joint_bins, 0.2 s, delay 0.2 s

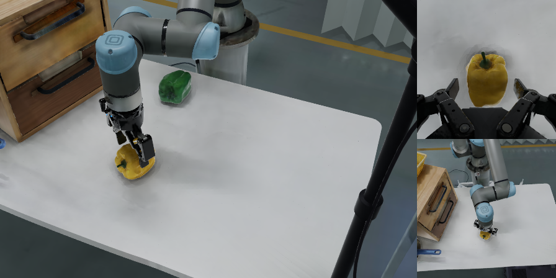R joints 134 -122 -90 -58 90 43, 564 363 57, 0 0 -100, 4 -100 0, 88. Camera 895 1075 929, -42 -54 -73, -79 61 0

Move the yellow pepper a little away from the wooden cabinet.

128 127 128 129 128 128 254
